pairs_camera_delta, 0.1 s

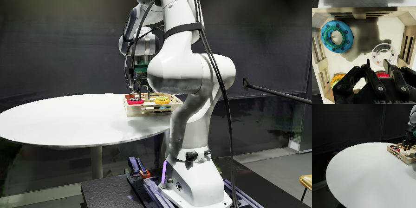R -61 -34 1398, 0 97 23, -98 4 -18, 40. Camera 359, 0 -97 -23

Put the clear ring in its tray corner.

position x=+1 y=+4 z=-1 rotation rx=-0.1 ry=+0.0 rz=-0.1
